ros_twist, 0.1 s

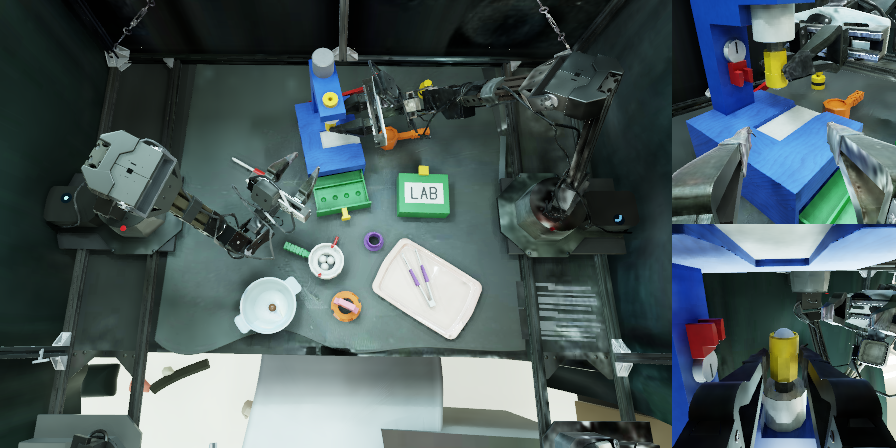R 172 22 138, -18 98 -13, -98 -18 2, 24. L 80 80 118, 82 -57 5, -57 -82 1, 50. Camera -300 20 983, 27 -1 -96, 1 -100 1

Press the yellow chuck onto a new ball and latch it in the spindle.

right_twist: {linear: {x: 0.006, y: -0.001, z: 0.010}, angular: {x: 0.00, y: 0.00, z: 0.00}}
right_gripper: {position: 0.013}
left_twist: {linear: {x: 0.000, y: 0.000, z: 0.000}, angular: {x: 0.00, y: 0.00, z: 0.00}}
left_gripper: {position: 0.050}
